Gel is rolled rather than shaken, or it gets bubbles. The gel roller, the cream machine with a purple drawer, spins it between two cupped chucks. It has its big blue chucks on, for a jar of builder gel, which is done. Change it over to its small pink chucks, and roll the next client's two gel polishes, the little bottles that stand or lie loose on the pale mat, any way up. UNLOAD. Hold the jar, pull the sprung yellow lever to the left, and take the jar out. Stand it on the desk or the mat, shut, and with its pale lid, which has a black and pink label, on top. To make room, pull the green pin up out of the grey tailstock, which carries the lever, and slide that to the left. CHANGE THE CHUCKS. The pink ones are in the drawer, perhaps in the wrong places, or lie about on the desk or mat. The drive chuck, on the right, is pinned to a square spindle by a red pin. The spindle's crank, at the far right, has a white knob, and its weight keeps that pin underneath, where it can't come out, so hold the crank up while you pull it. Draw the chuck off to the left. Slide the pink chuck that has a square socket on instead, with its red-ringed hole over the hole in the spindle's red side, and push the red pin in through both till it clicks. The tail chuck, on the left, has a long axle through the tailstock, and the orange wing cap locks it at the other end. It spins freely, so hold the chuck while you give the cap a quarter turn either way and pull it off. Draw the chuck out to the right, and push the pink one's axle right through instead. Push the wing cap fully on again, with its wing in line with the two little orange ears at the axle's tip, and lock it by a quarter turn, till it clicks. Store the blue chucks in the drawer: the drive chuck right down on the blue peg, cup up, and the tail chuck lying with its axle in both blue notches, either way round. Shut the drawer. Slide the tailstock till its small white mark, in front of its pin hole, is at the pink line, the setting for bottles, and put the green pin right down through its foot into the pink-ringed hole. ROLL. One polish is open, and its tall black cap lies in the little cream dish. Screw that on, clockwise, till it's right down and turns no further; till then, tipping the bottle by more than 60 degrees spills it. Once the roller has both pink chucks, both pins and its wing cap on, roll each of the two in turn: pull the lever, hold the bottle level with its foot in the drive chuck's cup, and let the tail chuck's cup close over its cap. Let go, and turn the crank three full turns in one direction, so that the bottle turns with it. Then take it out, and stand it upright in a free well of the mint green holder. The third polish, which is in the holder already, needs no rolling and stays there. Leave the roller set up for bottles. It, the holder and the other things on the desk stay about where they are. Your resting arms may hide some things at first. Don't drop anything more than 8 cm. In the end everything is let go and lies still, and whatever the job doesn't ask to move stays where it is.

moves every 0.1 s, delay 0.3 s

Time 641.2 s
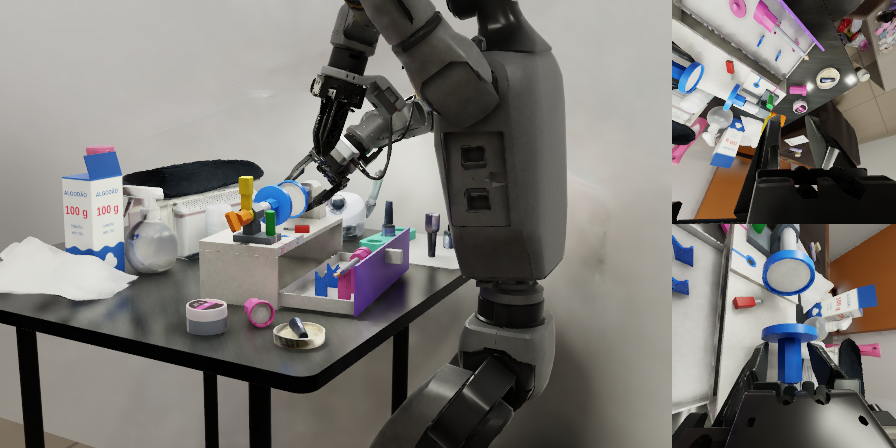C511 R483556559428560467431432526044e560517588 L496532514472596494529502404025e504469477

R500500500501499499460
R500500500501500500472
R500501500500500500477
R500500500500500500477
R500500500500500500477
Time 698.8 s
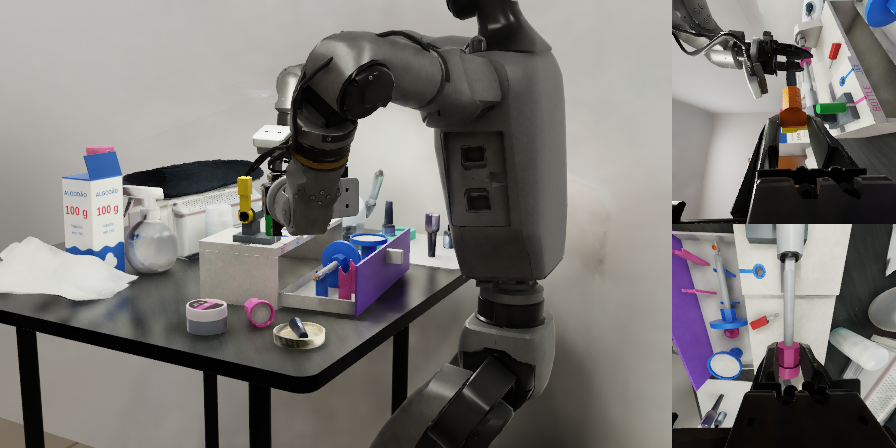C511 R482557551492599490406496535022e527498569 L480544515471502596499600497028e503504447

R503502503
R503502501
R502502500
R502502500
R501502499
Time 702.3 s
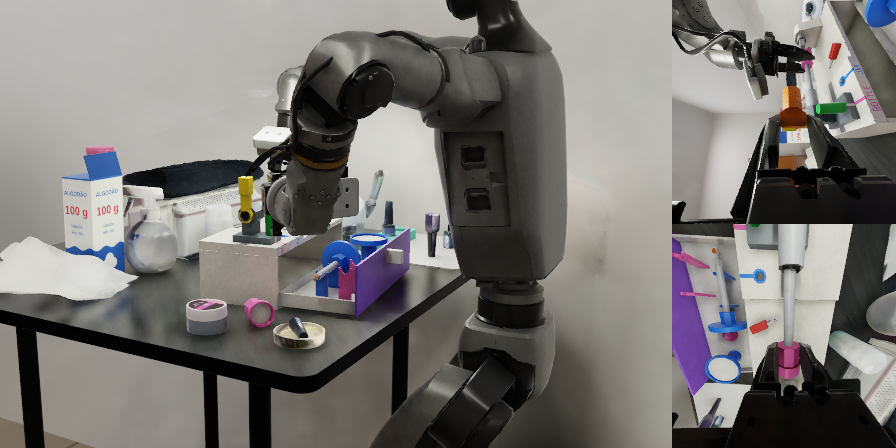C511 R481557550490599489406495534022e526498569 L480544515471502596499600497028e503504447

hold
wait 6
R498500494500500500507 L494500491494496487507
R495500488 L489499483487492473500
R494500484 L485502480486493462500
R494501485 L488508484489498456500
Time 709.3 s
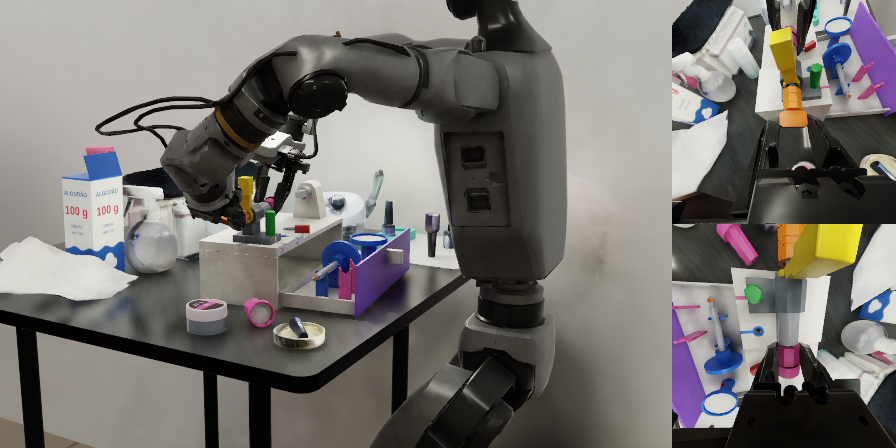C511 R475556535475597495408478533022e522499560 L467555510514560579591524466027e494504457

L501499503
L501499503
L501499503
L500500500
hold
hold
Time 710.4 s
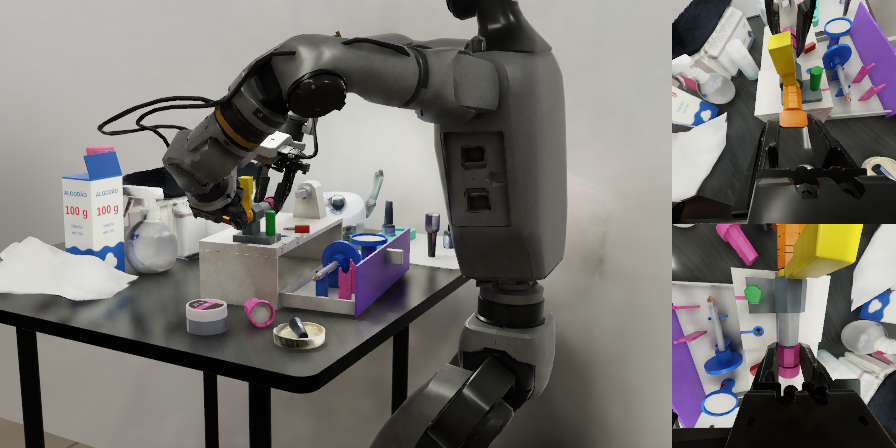C511 R475556535475597495408478533022e522499560 L467555511513560579590526466027e494504457

R500500500499500495490 L499499501511501530490
R500500500499500496490 L499498502511501531490
R500500500499499496490 L499498502511501531490
R500500499499499497490 L499498502511501531490
R500499500499499496490 L499497502510501531490
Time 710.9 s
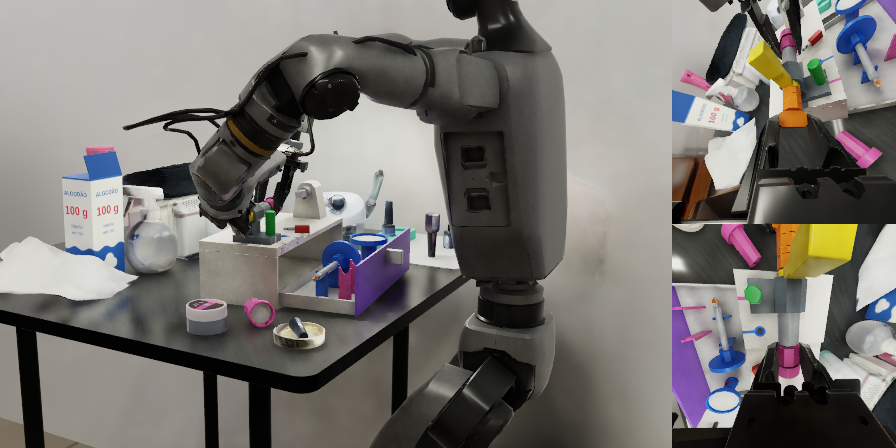C511 R475557535480598493408484534022e521499559 L467555511491548587572564472027e496504454

R500499499499499496490 L499497501510501532490
R500500499499500496490 L499497501510501533490
R500500500499500497490 L499497502511501533490
R500499500499500497490 L499496502510501533490
R500499500499499497490 L499496501510501533490e500518500
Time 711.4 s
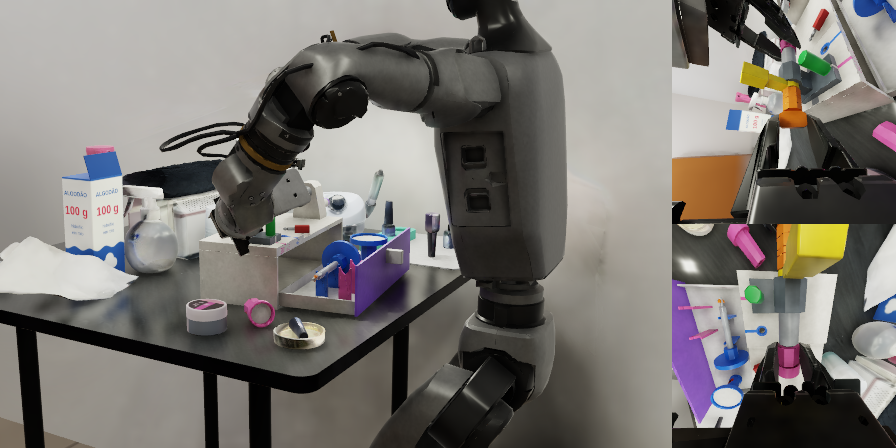C511 R476557535486599491407490535022e521499557 L466555511473522594531594487027e498508452

R500499500499499497490 L499496501508501527490e501517500
L499495502506501522490
L499496502503501513490
L499497502501501506490
L500498502
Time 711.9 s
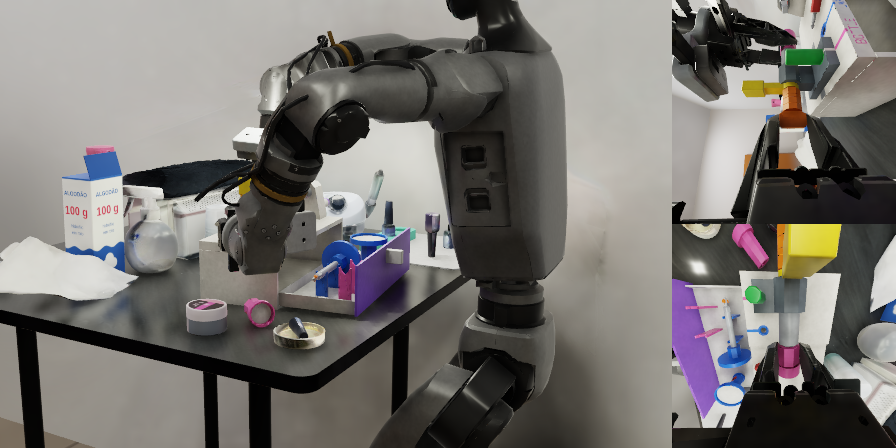C511 R476557535490599489406494535022e520500556 L466554511470500595494600499027e497513452

L500498502
L500498502
L500498502
L500498501
L499498501
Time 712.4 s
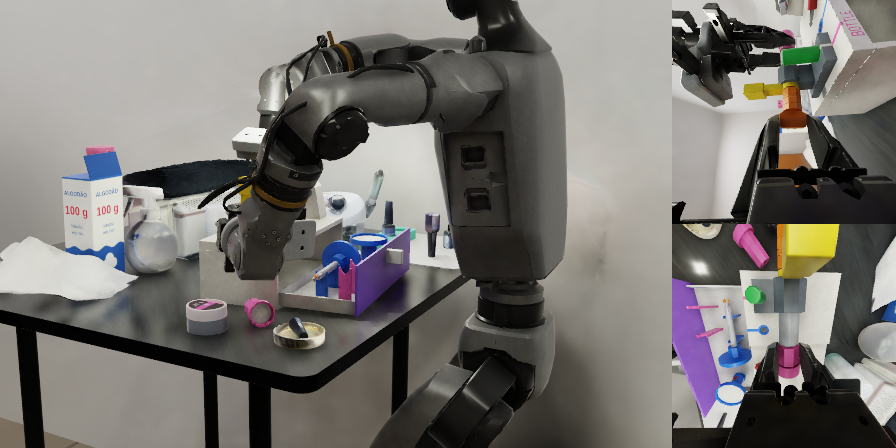C511 R476557535490599489406494535022e520500556 L466554511470498595490600500027e497514453

L499498499
L498498497
L497498496
L497498494
L500500500500500500490
L500500500
hold
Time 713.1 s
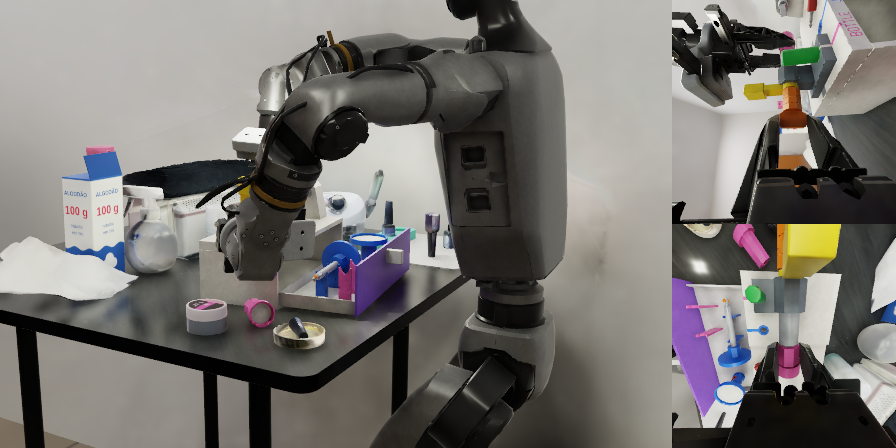C511 R476556535490599489406494534022e520499556 L466554511472497596491600500027e497515453

hold
R500500500500501499519 L498499500
R500500500500501499519 L498499500500499502490
R499488503501501500513 L499499501
R497475508502503502500 L498498501500498502490
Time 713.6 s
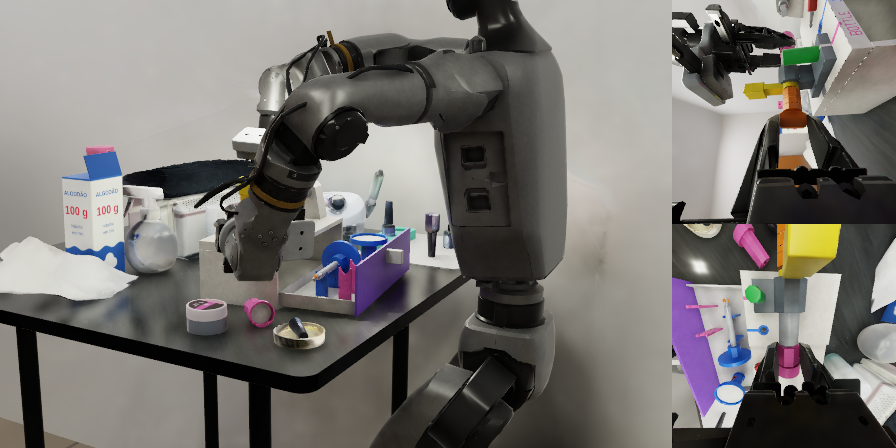C511 R476557534491599488406496533027e521499556 L466554511471497596490599500027e497515453

R505466518498497500494 L498499500
R514464529493492498493 L498499499
R521471545489487500500 L497499498
R525480551488484502500 L497499498
R528493555487485506500 L498499498500499500518
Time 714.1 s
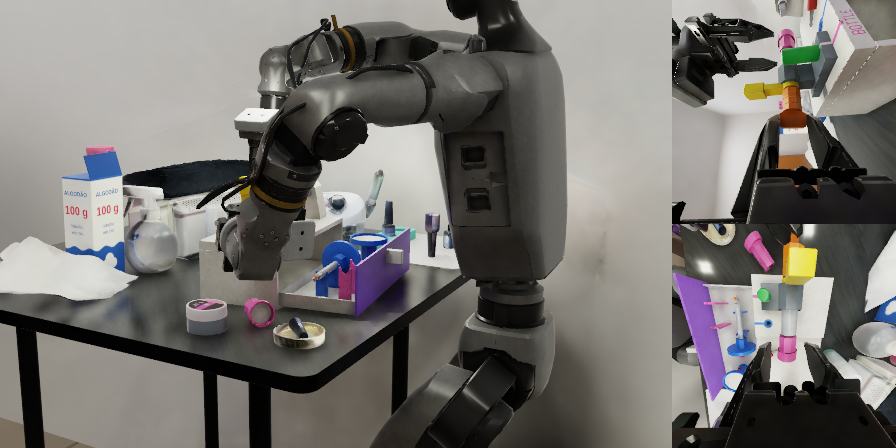C511 R479544542493598482404499529034e526495564 L466554512471497596488599500027e497515453

R528499555486487510500 L498499498500499500518
R526509554487493517500 L504500487499499499512
R523515553488497524500 L508502476499499498500
R519525548491502531500e554532522 L508504475500494487500
R515530544493505536500e547536513 L508506481501490477500
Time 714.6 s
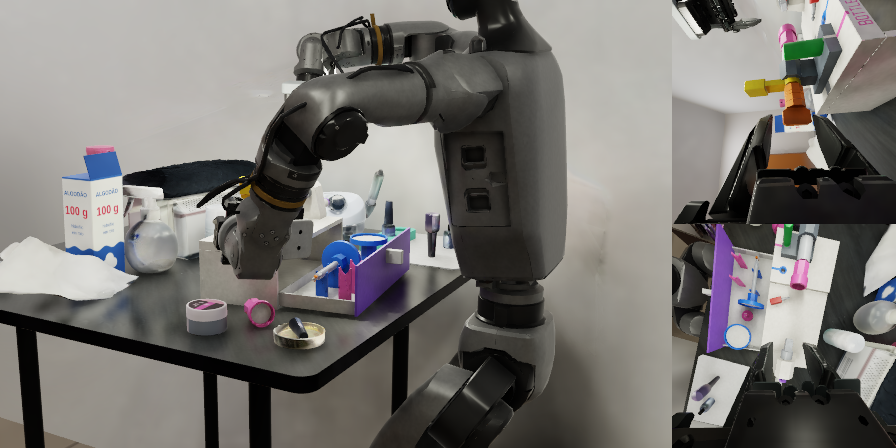C511 R490543567488592462402494518034e542497582 L464553510469496595487599500044e498514452

R507522534497506533500 L504507486502484468500
R500511525500506528500 L505509489502482463500
R497503514501504517500 L506512492502482461500
R499500509501502508500 L507514494502483460500
R499497505500502503500 L508516497501484459500
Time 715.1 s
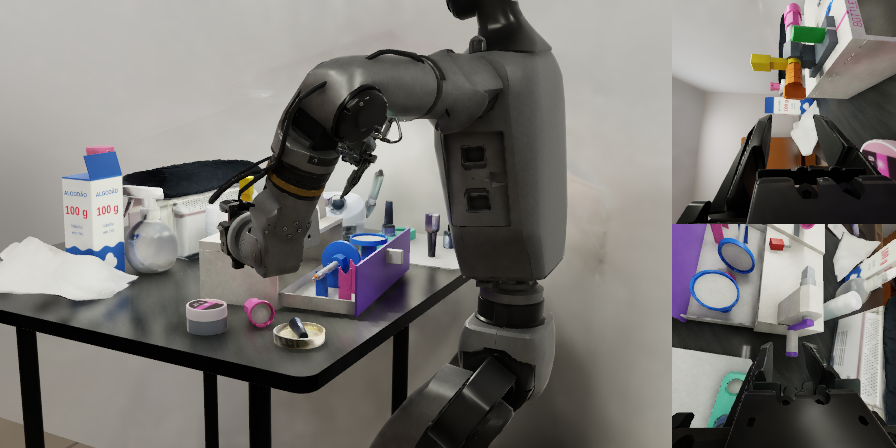C511 R498557584449573454414458528034e560508590 L465554501451508587517599501044e502509447

R500499504 L509517497501485459500
R500500503 L511520498500486459500
R500500503 L513522499499486459500
R500499503 L513524500497486459500
R500499502 L514525500496487459500
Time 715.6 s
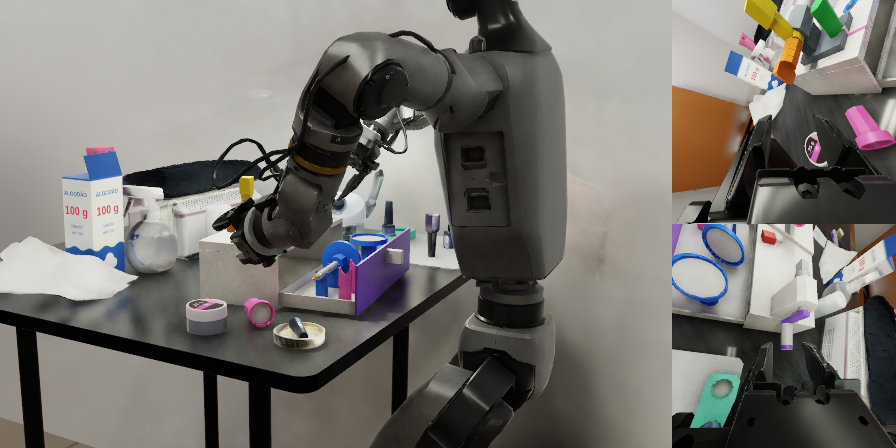C511 R498558586444570455417452528034e562510590 L467560498444539573567573513044e506504445

L516527502495488459500
L517529502494488459500
L515525503494491466500
L511520501495493475500
L506511499497496487500
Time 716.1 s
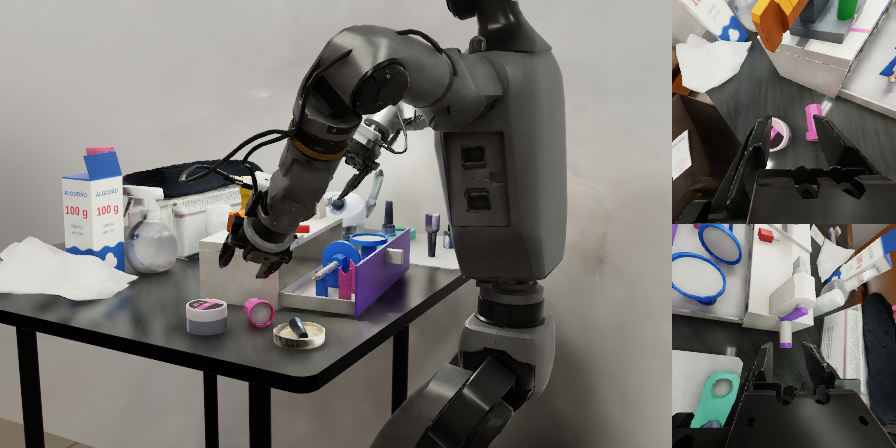C511 R498557586443570456418452530034e562510590 L472571499465572559593523527044e506502445

L503504500499499494500e500505499
hold
L498497503
L495495504501501503500
L499499501
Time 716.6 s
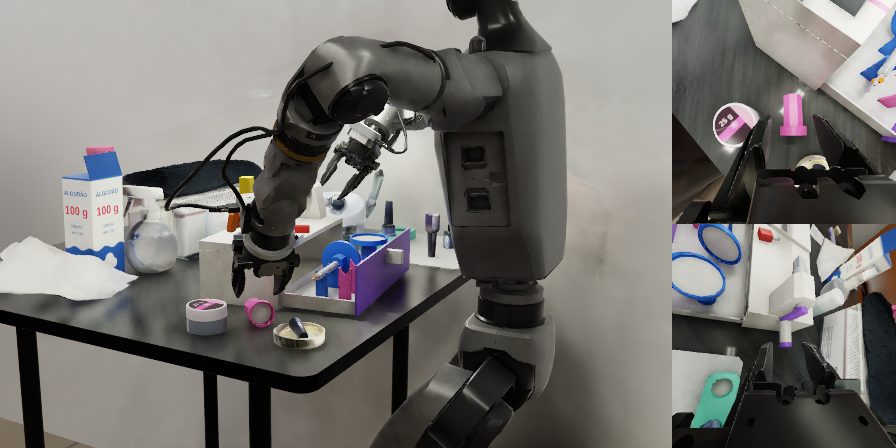C511 R498557586443570456418452530034e562510590 L477577498480582553594502533044e503504447

hold
hold
hold
hold
hold
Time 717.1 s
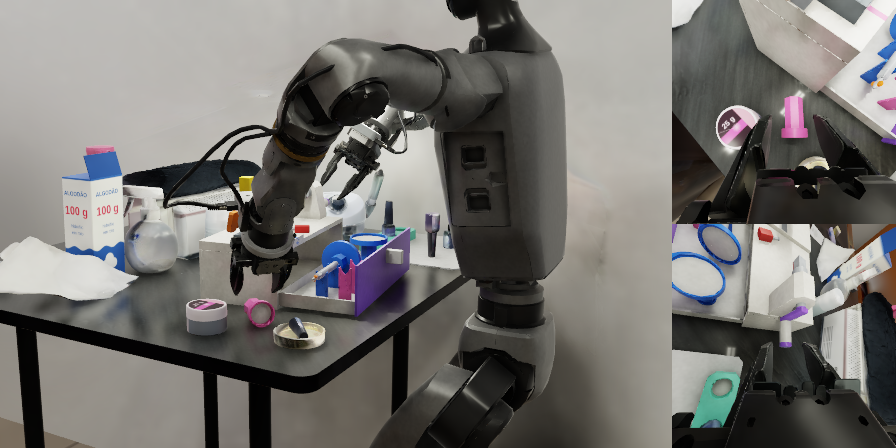C511 R498557586443570456418452530034e562510590 L476575499478581554594503533044e503505447

hold
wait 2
L500505502
L499510504
L500516506499499499500
L500519506
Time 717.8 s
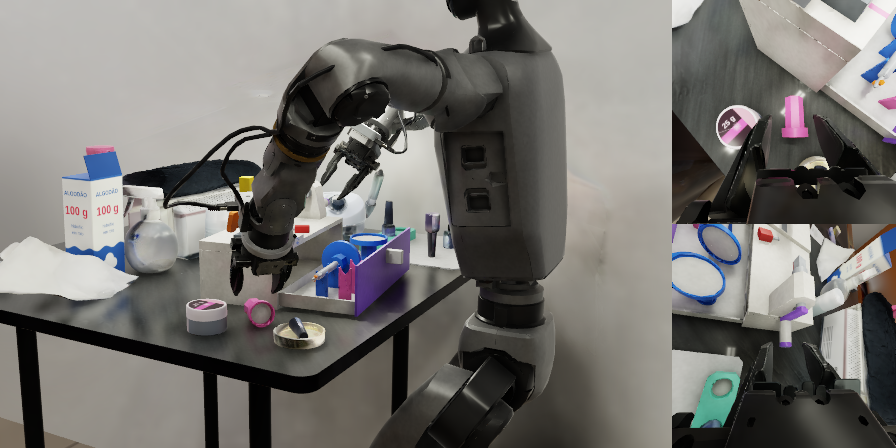C511 R498557586443570456418452530034e562510590 L475576499478581554594504533044e502506448

L500517504
L500513503
L500507501
L501503500
L502502500
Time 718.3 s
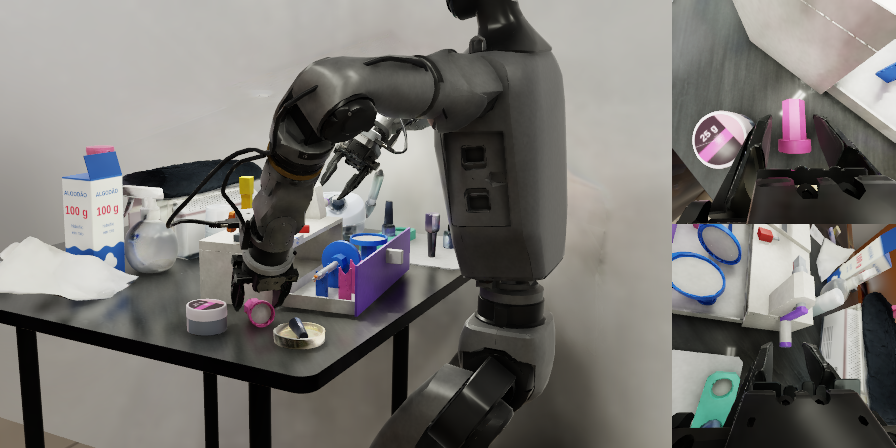C511 R498557586443570456418452530034e562510590 L475582501478582553594504534044e500509450

L502502500
L502501500
L502501500
hold
hold
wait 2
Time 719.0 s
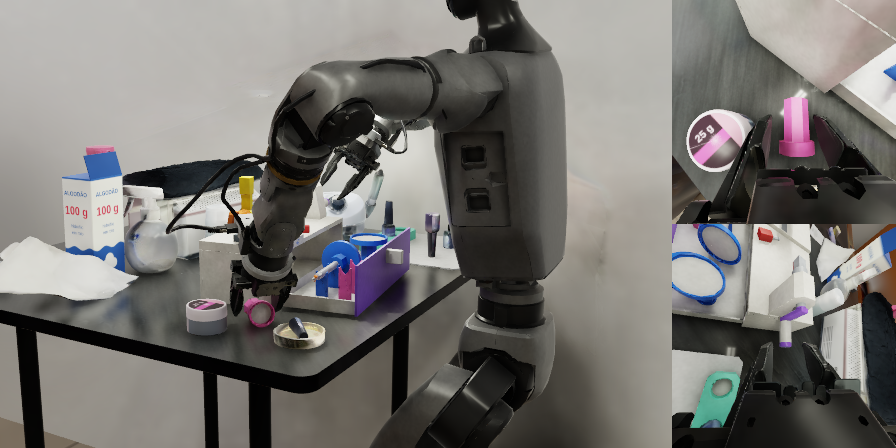C511 R498557586443570456418452530034e562510590 L475583501478582553594504534044e499510450

L500500501500500499460
L500500501500500499460
L500500501500500499469
L499500500500500500469
L499500500500499500469
hold
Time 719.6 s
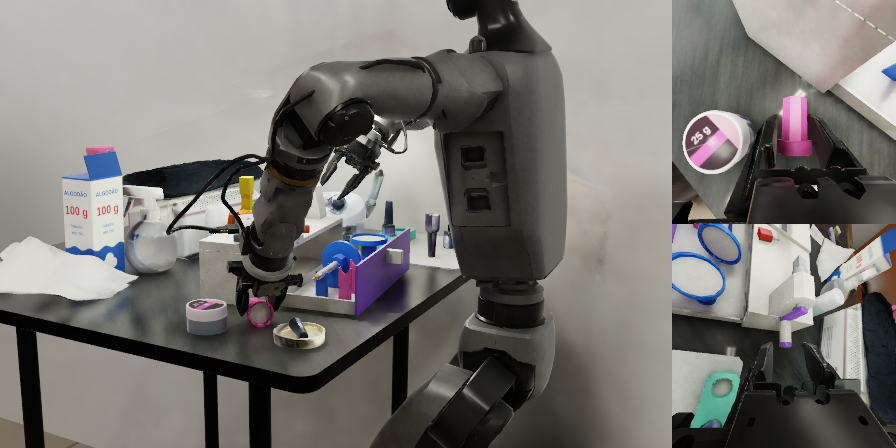C511 R498557586443570456418452530034e562510590 L475583501478582553594503534032e499510450

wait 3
L502500498
L504500495
L506499493
L508500492
L508500493
L507500495
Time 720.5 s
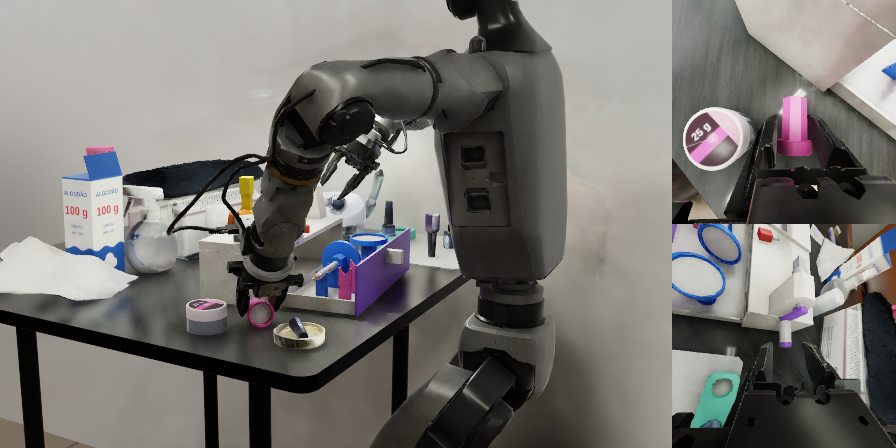C511 R498557586443570456418452530034e562510590 L476583500478582553594503535032e500510450

L505500497
L503500499
L502500499
L502500499
L502500498500501500514
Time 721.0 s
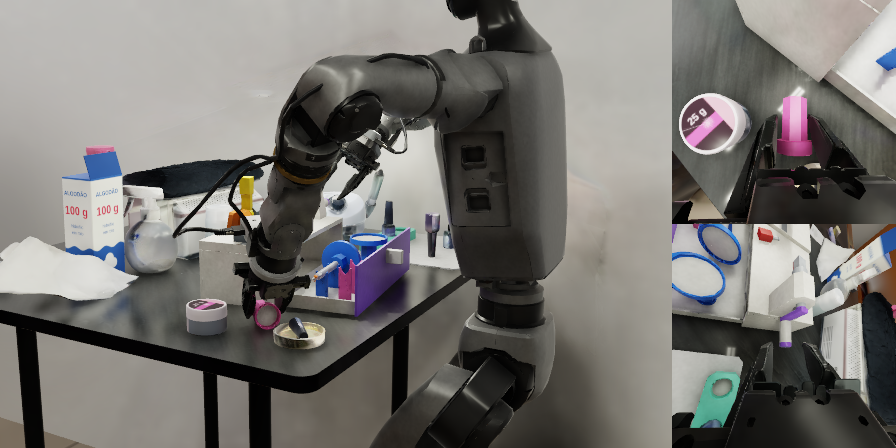C511 R498557586443570456418452530034e562510590 L478583499478582553594502535032e501509449

L502501499500501500514
L501501499500501500511
hold
hold
hold
hold
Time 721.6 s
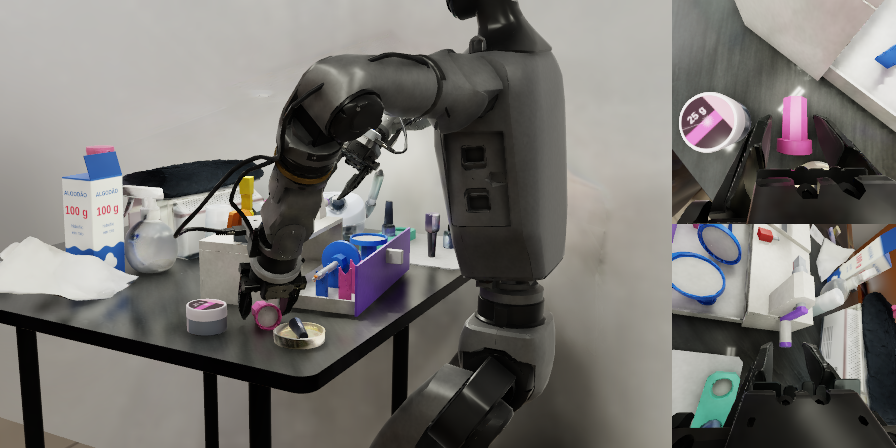C511 R498557586443570456418452530034e562510590 L478583498478582553594503534044e500509449

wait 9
L500501502496501498500
L500501504492502497500
L500501504490502496500
L500501503491502496500
L500501501494501497500
hold
L498498500
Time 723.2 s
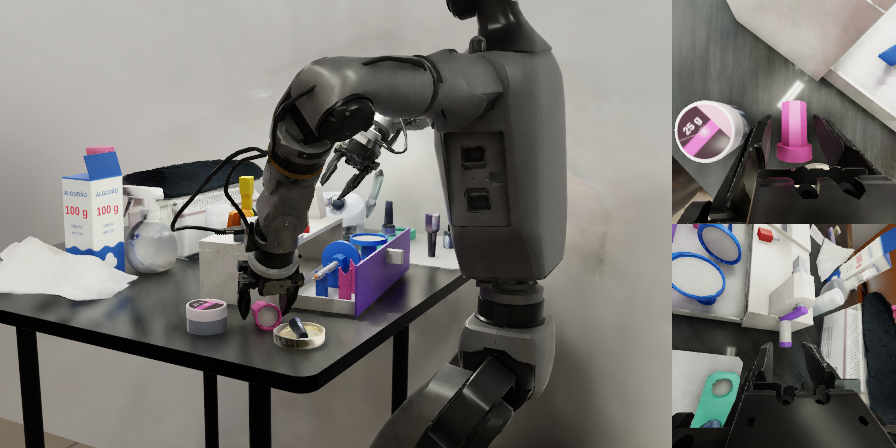C511 R498557586443570456418452530034e562510590 L478584499483587545595503530044e499509450

L498497502
L498497502501499500460
L499498502501499500460
L499499501501500500470
L500500500500500500477
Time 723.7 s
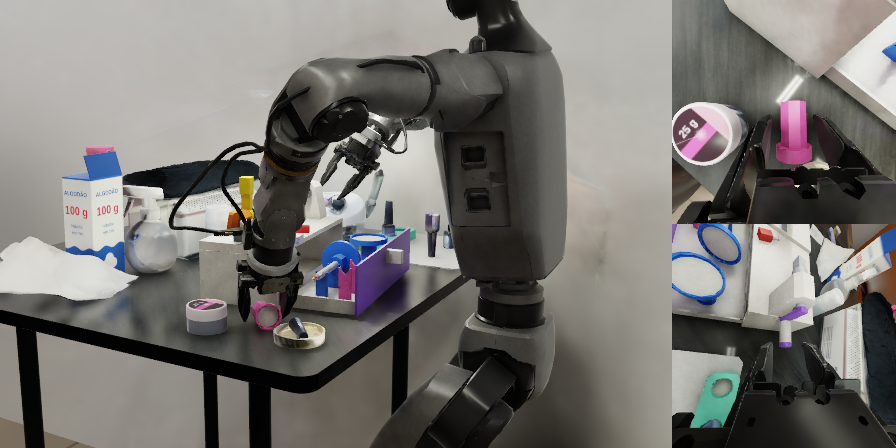C511 R498557586443570456418452530034e562510590 L478584499485589543595502530030e498509451

L500500500500500500477
L499500500500500501477
hold
hold
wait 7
R495508496
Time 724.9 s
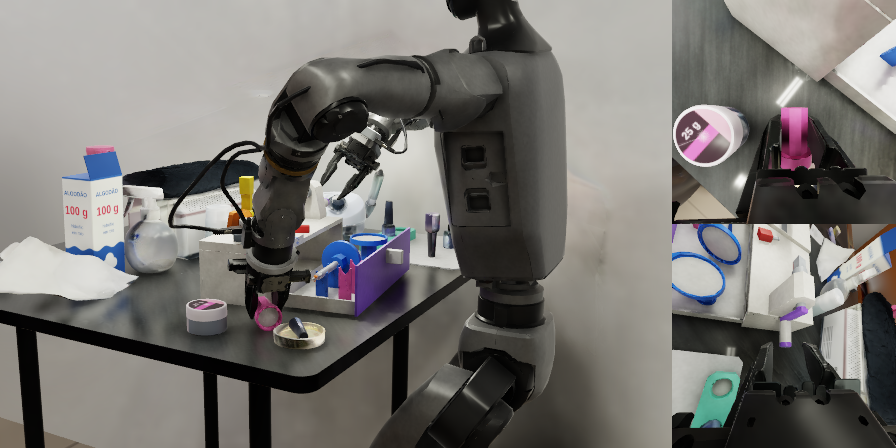C511 R498557586443570456418452530034e562511590 L478584500484588544595502530024e498509451

R489515492501500500500
R486521489
R487523491502501500500
R493516495
R498509499
R501504501
R501503500
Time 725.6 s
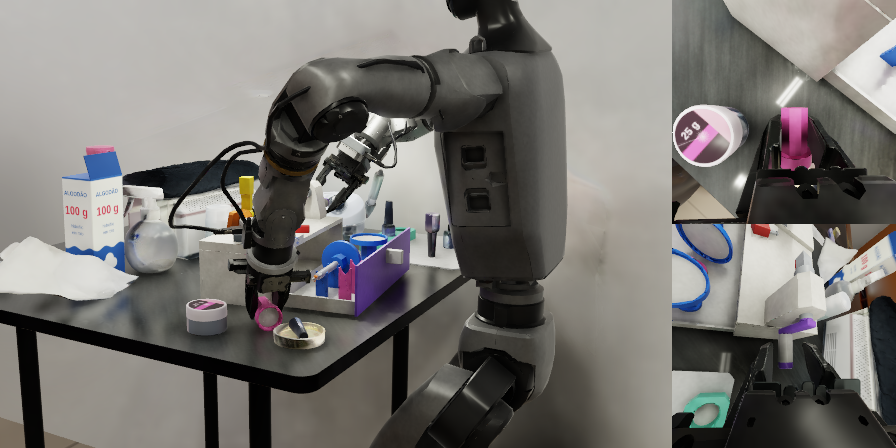C511 R492564582442569456419450530034e559514589 L478584500484588544595502530024e498509451

R501502500501499499495
R501502500501499499495
R501502500501500499495
R500501499500500499495
R500500499500500500495
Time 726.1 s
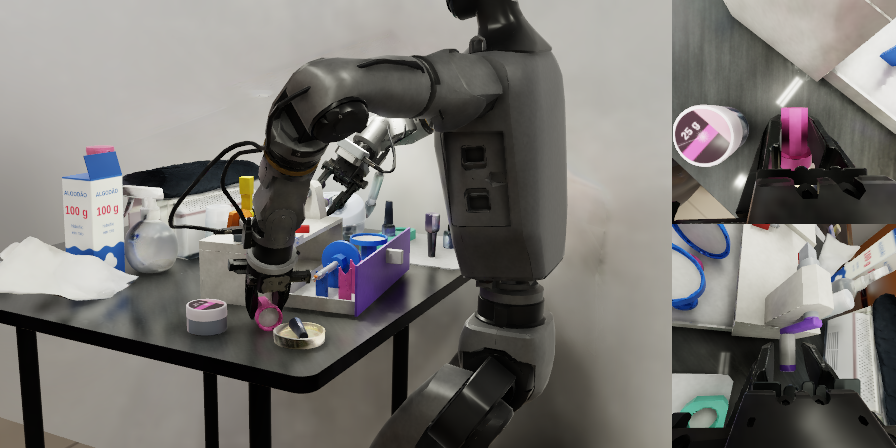C511 R492565582442569457419450530029e558515589 L478584500484589544595502530024e498509451

R499499500500499500495
R499498499500499500495
R500499499500500500495
R500499500500500500495
R500500501500500500495
